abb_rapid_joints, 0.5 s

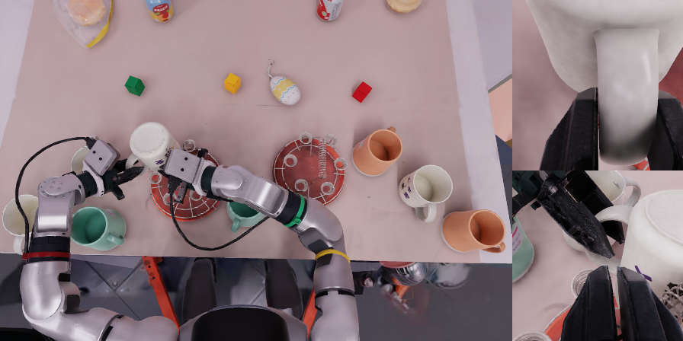R joints -78 -15 43 10 57 46 12, 321 163 171, 27 88 -39, 96 -29 1, 4. L joints -49 80 -42 24 -62 24 -57, 348 238 110, 49 -62 -61, -69 -70 16, 19. Camera 137 -5 853, 26 -3 -97, -2 -100 2
T_ROB_R: MoveAbsJ [-78.1,-14.9,43.3,9.9,56.7,45.8,11.9], vmax, fine, tool0;
T_ROB_R: g_MoveTo 4.2;
T_ROB_L: MoveAbsJ [-48.9,79.9,-41.9,24.1,-61.7,24.3,-57.0], vmax, fine, tool0;
T_ROB_L: g_MoveTo 19.3;

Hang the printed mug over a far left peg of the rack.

T_ROB_R: MoveAbsJ [-78.1,-15.2,43.5,10.8,57.3,47.9,11.8], vmax, fine, tool0;
T_ROB_R: g_MoveTo 3.9;
T_ROB_L: MoveAbsJ [-45.3,80.9,-41.8,19.4,-61.1,20.6,-51.0], vmax, fine, tool0;
T_ROB_L: g_MoveTo 0.0;
